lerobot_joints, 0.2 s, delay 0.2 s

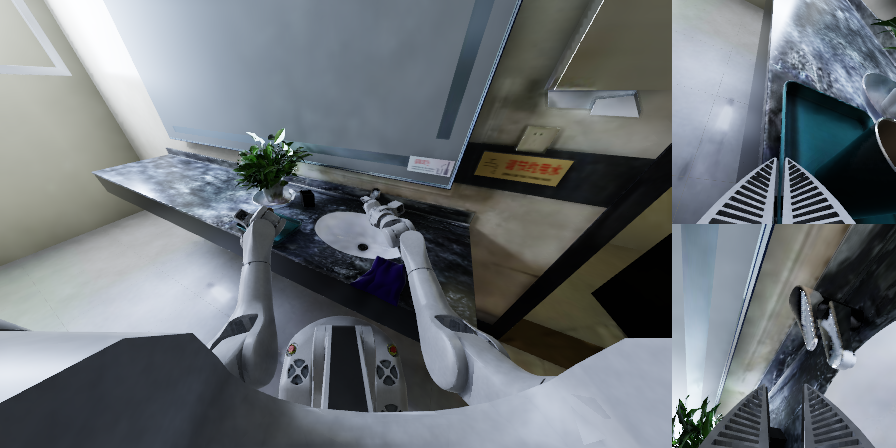R joints -69 10 4 -82 63 -19 -14, 548 -101 132, 95 21 -21, -13 -34 -93, 33. L joints 70 -12 -12 -96 -38 26 59, 419 389 44, 60 48 -63, 79 -44 42, 5. Base. Camera -230 24 569, 81 1 -58, 1 -100 0
{"right_j1.pos": -68.9, "right_j2.pos": 10.1, "right_j3.pos": 3.6, "right_j4.pos": -82.1, "right_j5.pos": 63.1, "right_j6.pos": -19.4, "right_j7.pos": -14.3, "right_grip.pos": 28, "left_j1.pos": 69.6, "left_j2.pos": -12.0, "left_j3.pos": -11.6, "left_j4.pos": -96.3, "left_j5.pos": -38.0, "left_j6.pos": 25.8, "left_j7.pos": 58.6, "left_grip.pos": 4, "forward.pos": 0.0, "left.pos": 0.0, "turn_left.pos": 0.0}

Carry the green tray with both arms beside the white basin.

{"right_j1.pos": -67.2, "right_j2.pos": 20.1, "right_j3.pos": 3.0, "right_j4.pos": -73.8, "right_j5.pos": 68.2, "right_j6.pos": 4.3, "right_j7.pos": -12.8, "right_grip.pos": 28, "left_j1.pos": 66.6, "left_j2.pos": -11.6, "left_j3.pos": -12.6, "left_j4.pos": -89.8, "left_j5.pos": -36.7, "left_j6.pos": 22.3, "left_j7.pos": 56.6, "left_grip.pos": 0, "forward.pos": 0.0, "left.pos": 0.0, "turn_left.pos": 0.0}
